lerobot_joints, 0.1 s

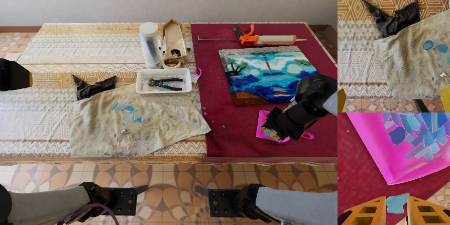R joints -28 91 59 -56 3 19, 235 -364 66, 0 -7 -100, -73 -68 4, 17. L joints 40 90 109 -87 17 36, 276 400 304, 46 1 -89, 1 -100 -1, 93. Camera 69 8 552, 45 1 -89, 1 -100 -1
{"right_j1.pos": -27.8, "right_j2.pos": 90.7, "right_j3.pos": 58.9, "right_j4.pos": -56.2, "right_j5.pos": 3.2, "right_j6.pos": 19.2, "right_grip.pos": 18, "left_j1.pos": 40.0, "left_j2.pos": 90.4, "left_j3.pos": 109.0, "left_j4.pos": -86.5, "left_j5.pos": 16.6, "left_j6.pos": 36.3, "left_grip.pos": 100}

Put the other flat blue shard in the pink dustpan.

{"right_j1.pos": -35.4, "right_j2.pos": 95.6, "right_j3.pos": 64.8, "right_j4.pos": -51.5, "right_j5.pos": 0.3, "right_j6.pos": 7.7, "right_grip.pos": 12, "left_j1.pos": 40.0, "left_j2.pos": 90.4, "left_j3.pos": 109.0, "left_j4.pos": -86.5, "left_j5.pos": 16.6, "left_j6.pos": 36.3, "left_grip.pos": 100}
